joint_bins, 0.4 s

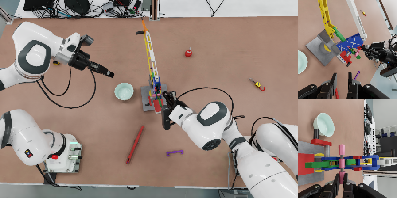R joints -7 -57 77 -156 -52 190 32, 233 -47 245, 77 43 -47, 49 9 87, 13. L joints -49 -43 16 -156 -41 129 20, 274 206 372, -8 -73 -68, -49 -57 66, 24. Camera -124 9 1060, 38 3 -93, 2 -100 -3

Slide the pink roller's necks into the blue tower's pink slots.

126 126 129 129 125 129 131 0 128 128 128 128 128 128 128 71
